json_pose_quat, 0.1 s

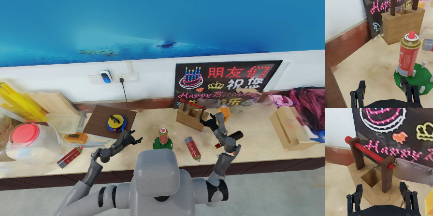R 468 -318 273, 92 29 -28, 30 -95 0, 72. L 402 156 187, 64 -69 -34, -74 -67 -3, 71. Camera -85 -13 1249, 55 -1 -83, -5 -100 -2
{"right": {"position": [0.468, -0.318, 0.273], "rotation": [0.093, -0.791, -0.120, -0.593], "gripper": 0.072}, "left": {"position": [0.402, 0.156, 0.187], "rotation": [0.221, 0.743, -0.339, 0.532], "gripper": 0.071}}

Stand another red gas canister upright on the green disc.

{"left": {"position": [0.406, 0.213, 0.207], "rotation": [0.187, 0.782, -0.368, 0.467], "gripper": 0.072}}
